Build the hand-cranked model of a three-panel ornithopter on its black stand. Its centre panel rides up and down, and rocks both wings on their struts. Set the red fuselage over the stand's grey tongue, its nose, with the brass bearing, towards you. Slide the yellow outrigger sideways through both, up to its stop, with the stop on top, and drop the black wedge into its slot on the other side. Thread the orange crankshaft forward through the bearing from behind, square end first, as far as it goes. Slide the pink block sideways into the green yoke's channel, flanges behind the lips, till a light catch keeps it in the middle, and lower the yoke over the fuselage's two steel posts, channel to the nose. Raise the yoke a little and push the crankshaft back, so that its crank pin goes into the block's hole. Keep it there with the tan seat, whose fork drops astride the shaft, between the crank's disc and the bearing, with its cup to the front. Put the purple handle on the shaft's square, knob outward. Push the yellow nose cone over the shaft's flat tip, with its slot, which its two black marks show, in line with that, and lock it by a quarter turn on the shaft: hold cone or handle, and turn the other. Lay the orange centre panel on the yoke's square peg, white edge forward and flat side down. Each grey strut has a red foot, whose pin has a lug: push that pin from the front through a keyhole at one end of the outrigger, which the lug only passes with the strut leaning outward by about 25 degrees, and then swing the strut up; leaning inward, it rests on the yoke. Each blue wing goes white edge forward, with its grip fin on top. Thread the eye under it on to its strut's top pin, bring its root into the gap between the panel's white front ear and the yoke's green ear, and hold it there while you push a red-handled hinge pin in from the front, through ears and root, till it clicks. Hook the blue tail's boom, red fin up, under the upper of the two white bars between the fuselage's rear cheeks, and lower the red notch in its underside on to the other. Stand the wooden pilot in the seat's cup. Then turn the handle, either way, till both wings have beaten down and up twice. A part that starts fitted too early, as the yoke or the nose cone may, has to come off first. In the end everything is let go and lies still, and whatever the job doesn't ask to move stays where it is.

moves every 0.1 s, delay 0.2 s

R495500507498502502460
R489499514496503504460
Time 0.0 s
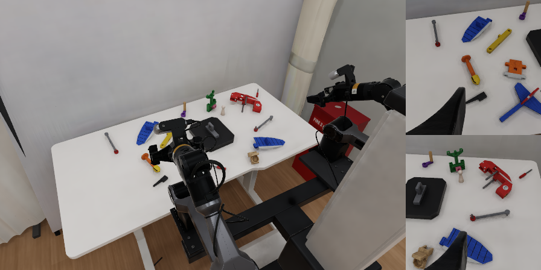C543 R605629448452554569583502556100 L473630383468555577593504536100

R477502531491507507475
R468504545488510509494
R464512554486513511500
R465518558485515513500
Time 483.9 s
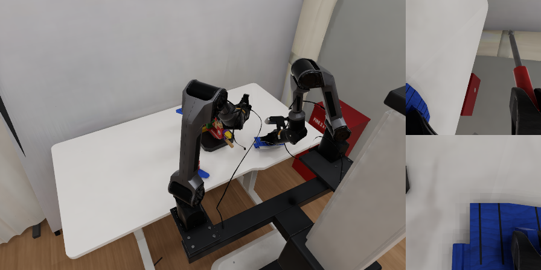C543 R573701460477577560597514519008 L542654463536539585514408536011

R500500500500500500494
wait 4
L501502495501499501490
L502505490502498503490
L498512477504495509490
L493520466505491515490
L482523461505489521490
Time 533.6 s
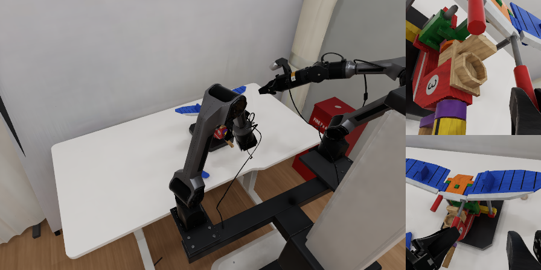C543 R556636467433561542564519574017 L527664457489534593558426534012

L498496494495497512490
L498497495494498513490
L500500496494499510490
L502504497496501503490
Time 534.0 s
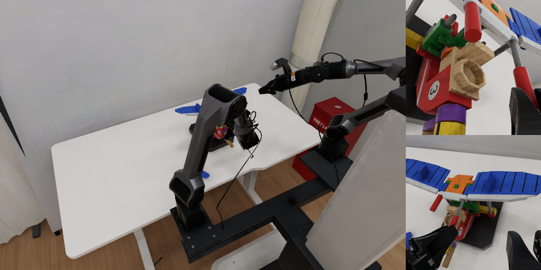C543 R556636467433561542564519574017 L526662457483535592563432538012

L503507499498503498490
L504508500502504491490
L504509501505504486490
L504509500507504484490
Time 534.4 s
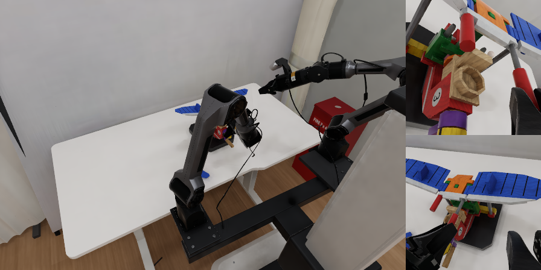C543 R556636467433561542564519574017 L525661457482535592564433538012

L505509500507504484490
L505508499506503487490
L504507497505502490490
L503505497502501497490
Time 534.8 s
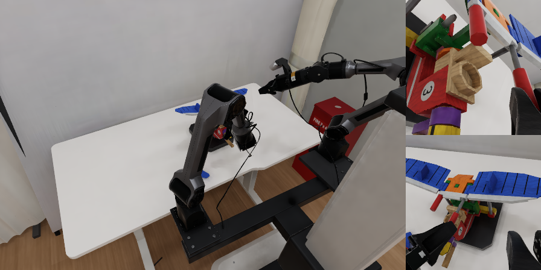C543 R556636467433561542564519574017 L525661457489528595549418530012

L501504497499500503490
L502504497495501510490
L503504497492501515490
L503506499489501517490
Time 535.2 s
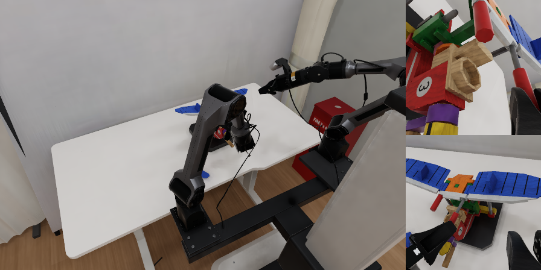C543 R556636467433561542564519574017 L525662457489528595549418530012

L503507500487502517490
L504508501488503513490
L504510502489503510490
L503509501496503501490
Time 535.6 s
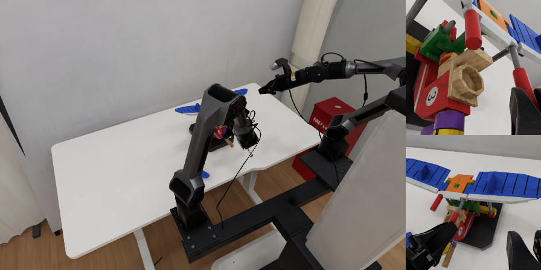C543 R556636467433561542564519574017 L525662458484535592563432537012

L502508500501503494490
L500508500504502490490
L500507499504502491490
L500507499502501495490
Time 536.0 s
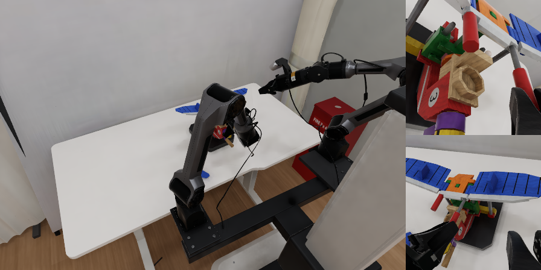C543 R556636467433561542564519574017 L525661458485535593560429536012

L501508499
L501508499
L501508499
L501508499
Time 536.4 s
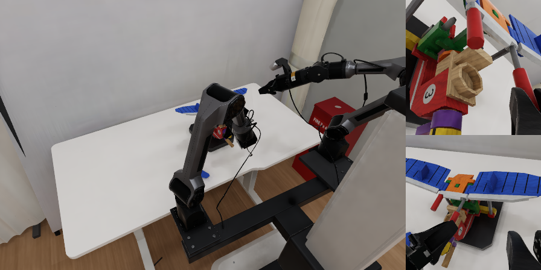C543 R556636467433561542564519574017 L525661458486533593557425535012

L501508499
L501509499
L501509499
L501508499
L501508499
L501509499
L501508499
L501508499
L499508499503501495490
L497507499507500490490
L497506500507500489490
L497506501506501491490
L498507503501501498490
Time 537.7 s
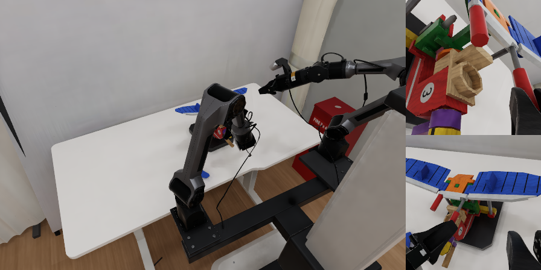C543 R556636467433561542564519574017 L525662458489528595549418530012

L499507505498502503490
L499509506493502510490
L500511507489503515490
L501510507487503517490
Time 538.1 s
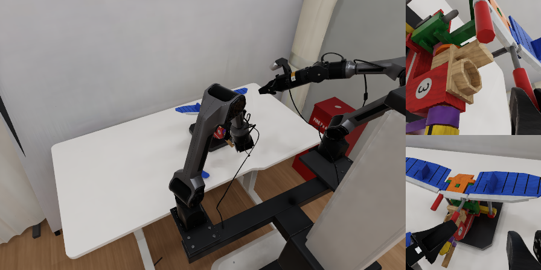C543 R556636467433561542564519574017 L525662458490528596550418529012

L501508507487501516490
L498506507489500513490
L496504506492499511490
L494503506498498501490
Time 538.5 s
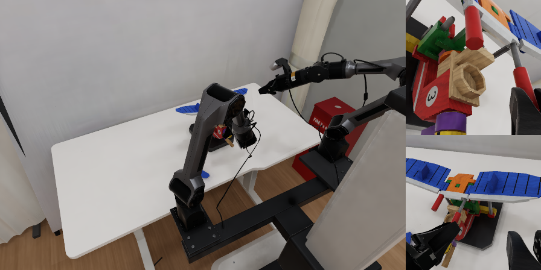C543 R556636467433561542564519574017 L526662459486536592564432536012

L492503505504498493490
L493504506506499490490
L494505506506500490490
L497506502503501495490
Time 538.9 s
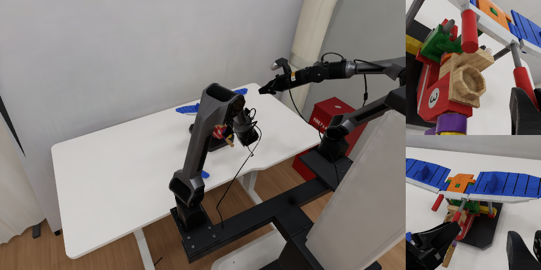C543 R556636467433561542564519574017 L525662460485535592560429537012

L500506499
L500506498
L500506498
L500506498
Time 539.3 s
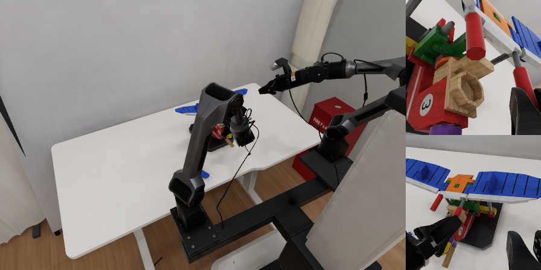C543 R556636467433561542564519574017 L524662461487533594557425534012

L500507498
L500506498
L500506498
L501505499
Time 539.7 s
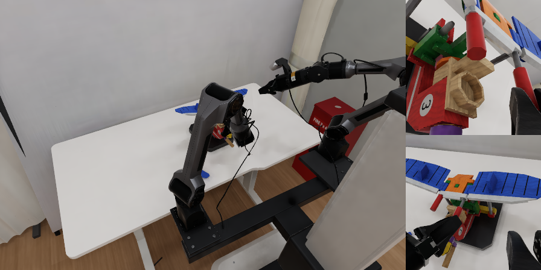C543 R556636467433561542564519574017 L524662461488532594557425533012

L501505499
L501505499
L501504499
L501504499
L501504499
L501504499
L501504499
L501504499
L501504499
L500504500502500495490
L500504501505500489490
L500505502505501488490
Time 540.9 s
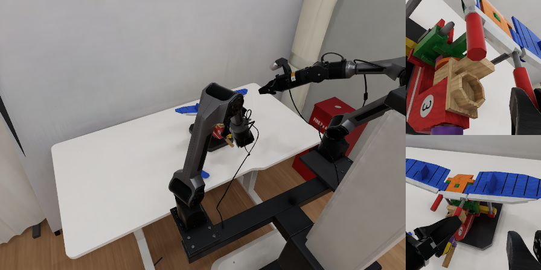C543 R556636467433561542564519574017 L524662461488531594557425532012

L501506504503502489490
L500506504499502496490
L499506505496501501490
L498505504493499507490
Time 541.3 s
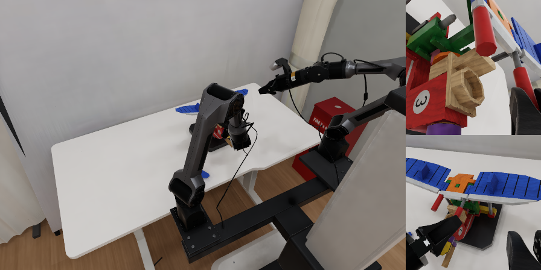C543 R556636467433561542564519574017 L524662461493527596549417527012

L498503504491498512490
L496501504489497514490
L495499504488496515490
L493499505490496511490
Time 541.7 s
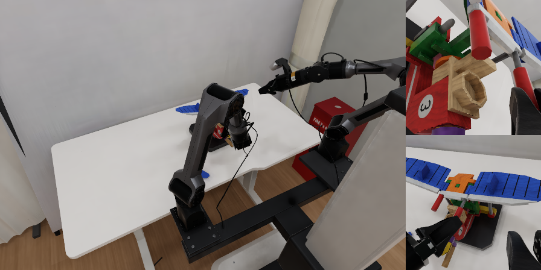C543 R556636467433561542564519574017 L524663461489530595560426531012

L492499506492496508490
L494500507498498499490
L495501508502499491490
L495501508504499487490
